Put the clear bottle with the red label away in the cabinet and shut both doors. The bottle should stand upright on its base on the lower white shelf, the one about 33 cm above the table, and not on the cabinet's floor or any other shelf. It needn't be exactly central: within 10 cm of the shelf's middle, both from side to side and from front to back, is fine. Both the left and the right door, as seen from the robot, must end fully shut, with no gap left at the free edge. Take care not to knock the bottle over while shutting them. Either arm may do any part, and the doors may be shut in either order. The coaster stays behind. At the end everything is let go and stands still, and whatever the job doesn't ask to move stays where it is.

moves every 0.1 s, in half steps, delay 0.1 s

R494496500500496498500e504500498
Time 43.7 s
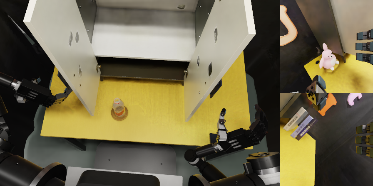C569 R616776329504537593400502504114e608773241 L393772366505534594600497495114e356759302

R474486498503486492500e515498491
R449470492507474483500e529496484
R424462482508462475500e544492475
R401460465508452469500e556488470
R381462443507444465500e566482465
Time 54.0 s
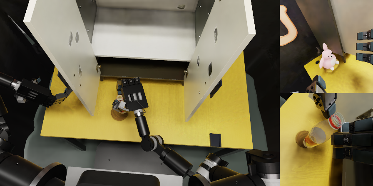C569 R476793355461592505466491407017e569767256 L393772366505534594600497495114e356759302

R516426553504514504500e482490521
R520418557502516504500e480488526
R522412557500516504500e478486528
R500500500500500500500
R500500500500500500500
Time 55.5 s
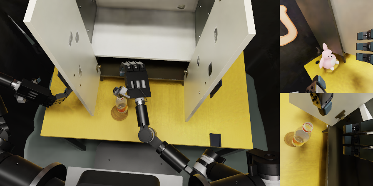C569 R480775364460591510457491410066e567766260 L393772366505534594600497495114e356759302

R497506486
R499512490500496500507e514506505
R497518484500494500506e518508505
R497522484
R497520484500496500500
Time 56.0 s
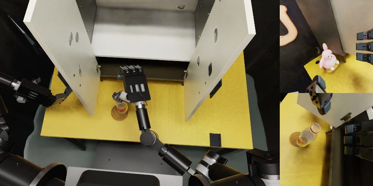C569 R479778359460591508461491408071e570767258 L393772366505534594600497495114e356759302

R497516484500494500500
R497522488
R497524490498496498500
R499526492
R500524494500496500500
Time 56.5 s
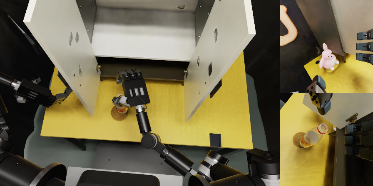C569 R478784356460591506465490407071e572768258 L393772366505534594600497495114e356759302

R500520496
R500518498
R500518498500498500500
R500516500
R500514502
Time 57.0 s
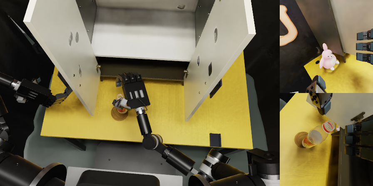C569 R477789355459591504467489406071e574769259 L393772366505534594600497495114e356759302

R500512500500498500500
R500512500
R500512502
R500508500
R500506500
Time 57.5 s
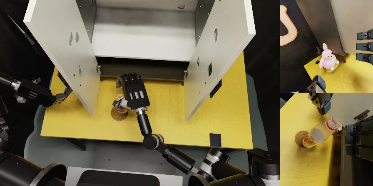C569 R477793355459591503468489406071e575769261 L393772366505534594600497495114e356759302

R500506502
R500506502
R500506502500498498500
R500506502
R500504502
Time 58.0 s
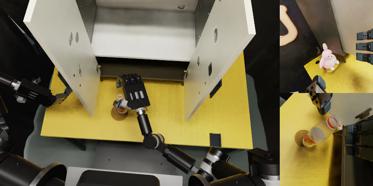C569 R478794355460591503468490406071e575769261 L393772366505534594600497495114e356759302

R500504502
R500504500
R500504500
R500504502
R500504502
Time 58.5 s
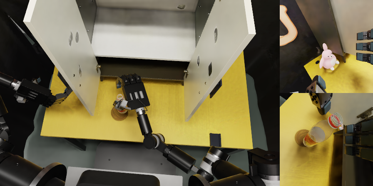C569 R477796355460592503469489406071e575769262 L393772366505534594600497495114e356759302

R500504502
R500504500
R500504500
R500504502
R500504502
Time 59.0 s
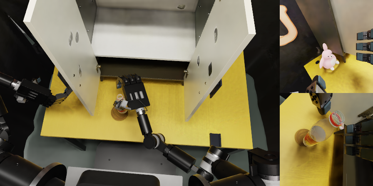C569 R477797356460592503469490406071e575769262 L393772366505534594600497495114e356759302

hold
hold
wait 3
R502500502500498502488
R504500502500498502488
R506500502
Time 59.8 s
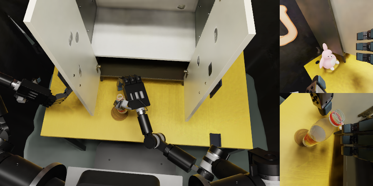C569 R478798356459591503469489405058e576769263 L393772366505534594600497495114e356759302

R504498502
hold
R502500500498500500460
R502500500498500500460
hold
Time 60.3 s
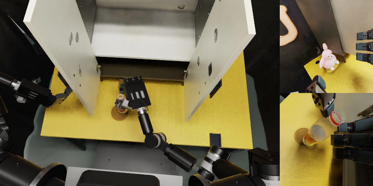C569 R479798356460592503469490405019e576769263 L393772366505534594600497495114e356759302

hold
hold
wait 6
R498492498
R498484496
R498488496
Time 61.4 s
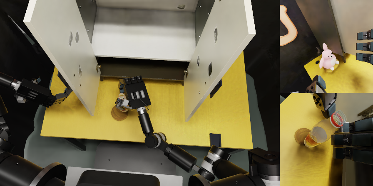C569 R479797356460592503469489405017e576769263 L393772366505534594600497495114e356759302

hold
hold
hold
R500496504e498500502
R501484512502502500500e496498504
R504466522502506502500e491496509
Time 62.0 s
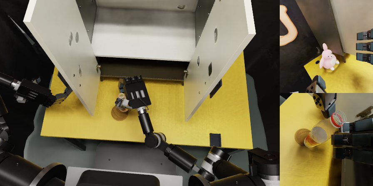C569 R479795356460592503469490405017e576769262 L393772366505534594600497495114e356759302

R506450532502510502500e487494511
R507438538504512502500e481490513
R509426541502512502500e479488516
R511418545502512504500e475486518
R513412545500514504500e473484520
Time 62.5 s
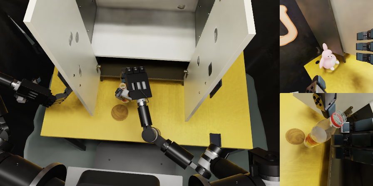C569 R481780366461591509460492409017e572767266 L393772366505534594600497495114e356759302

R517408543498514502500e472482522
R517404539498512504500e472480522
R519406535498510504500e469480520
R518408529496508502500e469478520
R518412521494506502500e469476520
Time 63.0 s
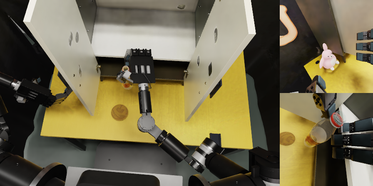C569 R487755377461591513450490414017e564762271 L393772366505534594600497495114e356759302

R515414515494502502500e469474520
R513416509e471474520
R508420505496498500500e471474518
R506424500496496500500e471472518
R504428496498494500500e475474516
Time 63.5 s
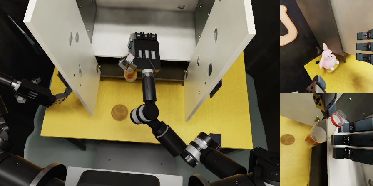C569 R491733380462592509449487415017e556755276 L393772366505534594600497495114e356759302

R504434494498492500500e477476514
R501440492500490500500e481478511
R499448490502492498500e483480509
R497456490502492500500e484482507
R499464492502494500500e488486507
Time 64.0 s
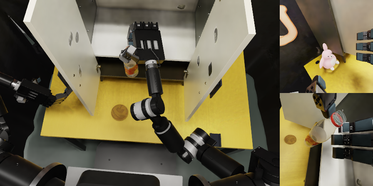C569 R492717378463593506455488412017e551749280 L393772366505534594600497495114e356759302

R500474494500496500500e492488507
R500484496e494492502
R500494498e498498500
hold
hold
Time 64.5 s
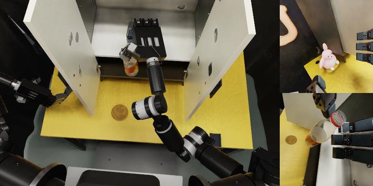C569 R492712377462593505457488411017e549747281 L393772366505534594600497495114e356759302

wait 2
R505498508502502500500e500498502
R520492531502508502500e496492506
R540486557502516504500e491482515
R554480578502520504500e489474519
R565480591502524504500e486468523
R567484595502524504500e486464525
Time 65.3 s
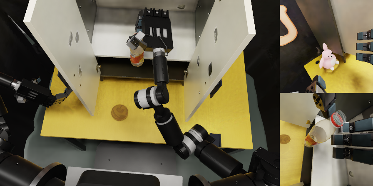C569 R501709390460591512446488416018e548743284 L393772366505534594600497495114e356759302

R559492594502520500500e486460525
R547498587502516498500e486458525
R534504578500512496500e488456525
R513510567498504496500e488456523
R496516554496498498500e490458521
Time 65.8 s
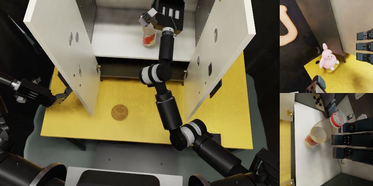C569 R513708414462591518435488425018e544732290 L393772366505534594600497495114e356759302

R483518541496494498500e493464519
R476516530496494498500e495470514
R477510518498494498500e497478510
R485506509e498488506
R494502502e500494502
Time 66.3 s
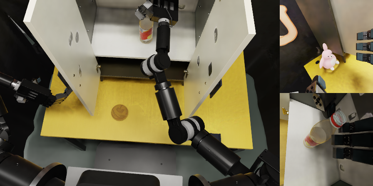C569 R509712422463592514438486423018e542724294 L393772366505534594600497495114e356759302

hold
hold
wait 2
R500508500
R500516500
R500512500498498500540
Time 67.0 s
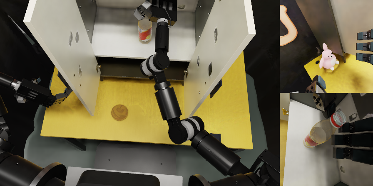C569 R508713422462592513438486423018e542724294 L393772366505534594600497495114e356759302

R502502500498498498540
R500498500500500500526
R498500500500500500514e506506506
hold
hold
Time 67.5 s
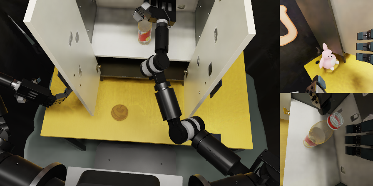C569 R507714422463592513439486422072e543725294 L393772366505534594600497495114e356759302

hold
hold
hold
R500488500
R500476498
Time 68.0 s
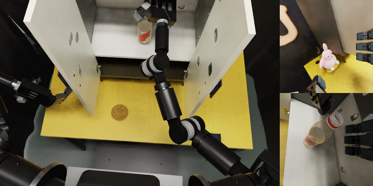C569 R507714422464592512439486422071e543725295 L393772366505534594600497495114e356759302

R500470498
R498472498
R498472496e503496510
R500472496e505496510
R498472498
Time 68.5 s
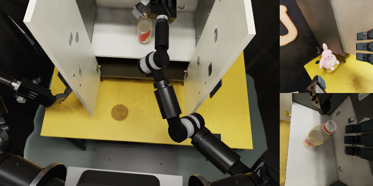C569 R507708421464593512439486422071e542721296 L393772366505534594600497495114e356759302

R500472498
R498484498
R498496500
hold
hold
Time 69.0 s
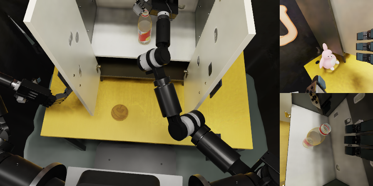C569 R508703422464593512439487422071e542719297 L393772366505534594600497495114e356759302

R500500500502500500500e502506498
R504498498504502500500e502510496
R510498497506504500500e504516494
R510498495510506499500e503524490
R511496491514506497500e505532488
R509496487516504495500e507538483
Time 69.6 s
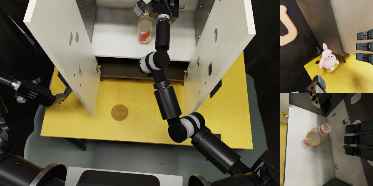C569 R509702420464591519437490423071e542723295 L393772366505534594600497495114e356759302

R505494482518504497500e508540479
R498494474520502495500e510546475
R489494465521500492500e512550471
R479494455523498492500e514552467
R466498446525494492500e515554463
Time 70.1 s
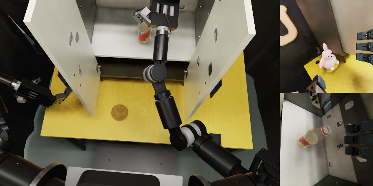C569 R508699414467587536435507424071e545735289 L393772366505534594600497495114e356759302

R455502437523490490500e517554459
R446506426523486488500e519552454
R438512416521482490500e521550452
R431518409519480491500e522548450
R425524401517478489500e524544448
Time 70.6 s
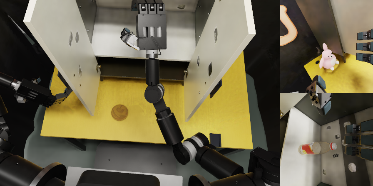C569 R494699394466579551446528420071e550748277 L393772366505534594600497495114e356759302

R424530395517478487500e524542448
R426534391513476489500e524538446
R430538391509476491500e524532448
R434540393507476491500e524528450
R440538396505476492500e525524452
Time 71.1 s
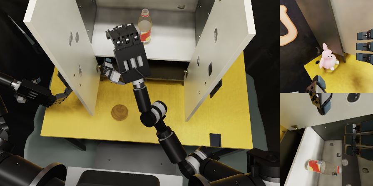C569 R474706366460575553467542415071e556758264 L393772366505534594600497495114e356759302

R449536404505478492500e523520456
R457534413504482494500e521518460
R466530424502484494500e518514467
R473524438500486496500e514510471
R481518455502492496500e510506479
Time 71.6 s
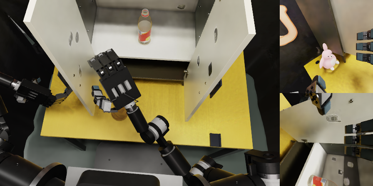C569 R463714342455576547486546412071e561763254 L393772366505534594600497495114e356759302

R488512473500494498500e507504489
R495506488e504502496
hold
hold
hold
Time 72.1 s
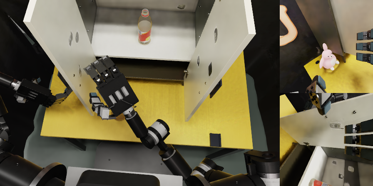C569 R460716337455576546489547412071e562764251 L393772366505534594600497495114e356759302

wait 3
R502504498e502502498
R506512494502500502500e512506495
R513524489504500504500e523512492
R521536482504500504500e535518487
R528546474506500504500e547522482
R538556467506500506500e559524480
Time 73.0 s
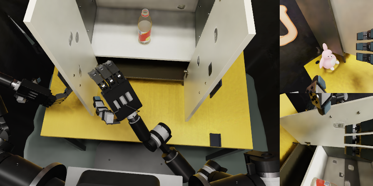C569 R464721334453573549488549414071e569767249 L393772366505534594600497495114e356759302

R549566462504502506500e568524475
R561572457504502506500e578522470
R575578450503502508500e588518467
R586584445501504508500e596514463
R600586444501506508500e599506461
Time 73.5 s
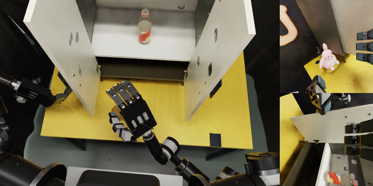C569 R480740323449568553483552416071e589772241 L393772366505534594600497495114e356759302

R616586443498508506500e605500460
R628580440496510506500e607490460
R638578442494512506500e605482462
R644572443494514504500e604474464
R650564443494516500500e600468469
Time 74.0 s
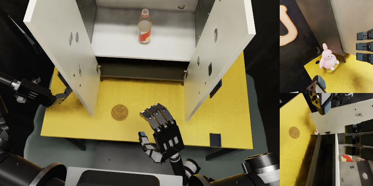C569 R513761307449566556472549417071e616770231 L393772366505534594600497495114e356759302

R654556444494518498500e598462473
R653548451496518498500e589458477
R647534455496518498500e579456480
R637524458496518496500e573456485
R624516463498516494500e563458489
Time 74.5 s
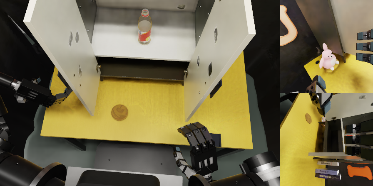C569 R553774293460569560459545421071e640760224 L393772366505534594600497495114e356759302

R606510470498514494500e554462494
R586506476498510494500e542468497
R563504481500508496500e530476496
R535500491e514488499
R512498497e506494500
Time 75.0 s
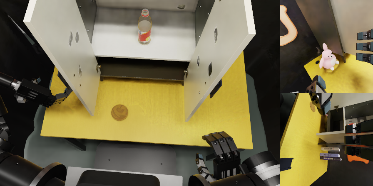C569 R576776287469571563453546425071e651752223 L393772366505534594600497495114e356759302

hold
hold
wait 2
R503506510496498500514 L506506496498496498500
R504512522494496500514 L513514491496494498500
R504516526496494498500 L517516491496492498500e484506471
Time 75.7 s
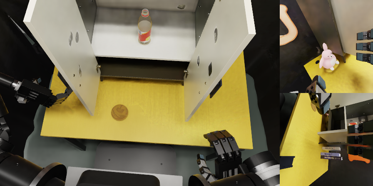C569 R577777287469573561454545423084e653751223 L394773366504534594600496497114e357759301

R504514526496494500500e506492498 L515516491496492498500e476504468
R503508516e501492490 L510510493498496498500
R505510518496498498514 L512510493496494496500
R504512522496494498515 L516512493494492496500
R504512524496494500500 L518514493496492496500e494506476
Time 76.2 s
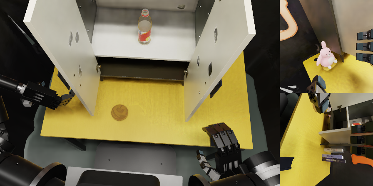C569 R578780293466575557457542420097e654750224 L398776364499538593600494504114e356762296

R504512526494494500500 L517514491496490496500e492508473
R503508518 L511510491496494498500
R503510518498496498514 L514508495496492498500
R504512522496496500514 L518510495494490496500
R504514524494496500500 L520510495494490494500
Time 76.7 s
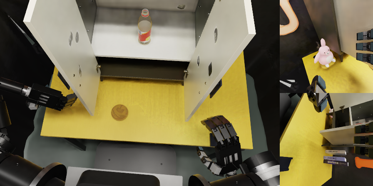C569 R579783299463577552461538416111e657749228 L402779362493542590599492512114e357764291

R504514526494494500500 L520510495494488494500
R503508518 L514506495496492496500
R503508518498496498500 L516506495496492496500
R502512522496494498500 L522508494494488496500
R502512526496496500500e502498506 L522510494492486495500
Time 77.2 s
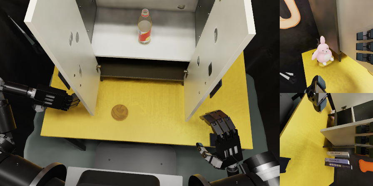C569 R579786304461579547465535413112e658749231 L407781360486548587597489522114e362767287

R504512526496496500500 L522510494492486495500
R503510516 L516506497496492496500
R497508516496496500500 L516506499496492494500
R493508521494496500500 L522510496491486493500
R494510523496496498500 L526510494491484493500
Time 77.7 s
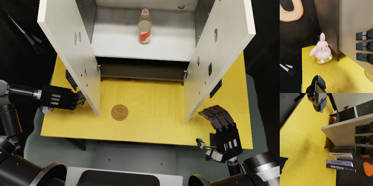C569 R580789310459581543469531410112e659749234 L412784359479554581593486533114e368770284

R493512521496496498500 L526510494493486492500
R485508517 L524510496491486493500
R477504514496498500500 L524510496491486493500
R475502514 L526510496493486492500
R475502512498498498500 L526510496491486493500
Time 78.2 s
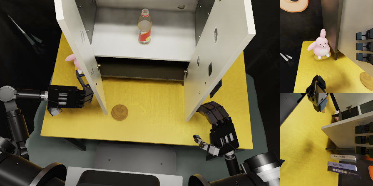C569 R576791315459583538471528408112e659750236 L419786358472562574587483547114e376773278

R475502512 L522510496491486493500
R475502512496500500500 L522510496493486490500
R475502510 L522510496493486490500
R475502510498498498500 L522508498493488492500
R482502507 L516506499496492494500
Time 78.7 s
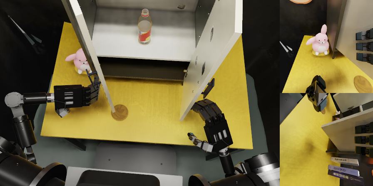C569 R570792318460584536472526407111e656753237 L425789357469569565578480559114e385774272

R483502509 L516506499496490494500
R477500512498500500500 L520508497493488492500
R475500512 L522510498493488490500
R475502514496500500500 L522508498493488490500
R483502509 L514506499496492494500
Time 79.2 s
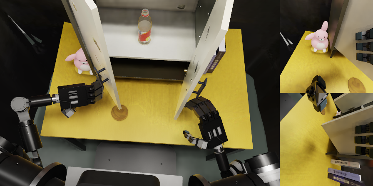C569 R564793321460585534473524407111e653755239 L430791356467575558571478567114e392774267

R483502509 L516506499496492494500
R479502514498500498500 L520508499493488492500
R477502516 L522508498493488490500
R477500516496500500500 L522508498495488490500
R483500509 L516506499498492494500
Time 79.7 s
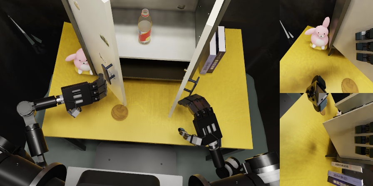C569 R558793324461586532473523406111e650758240 L435793356468580551562477575114e399774263

R483500511 L516506499496492494500
R481502515498498498500 L520508501495488490500
R479502518 L522508500495488490500
R477502518496500500500 L524508500493488490500
R485500513 L516506501495492492500
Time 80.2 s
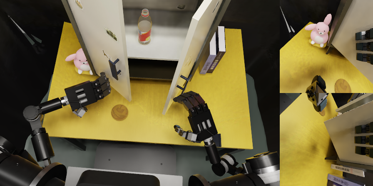C569 R553794328461587530474521406111e647760242 L441794356469584545553476581114e407772258

R487502513 L514504501497492492500
R481502517498500498500 L520506501495490492500
R479502520 L524508500495490490500
R479502520496498500500 L522508500495490490500
R485500513 L516504501495492492500e497498482
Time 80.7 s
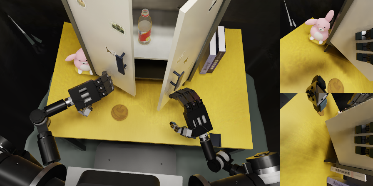C569 R548794332461588528474519405111e644763244 L446796357472588539543475587114e414770254

R487500513498500498500 L516504503497492492500e491500481
R483502519 L518508503497490492500
R482502521496500500500 L522506502497490490500
R480500522 L524506502497490490500
R487500515 L516504501497494492500e487500483
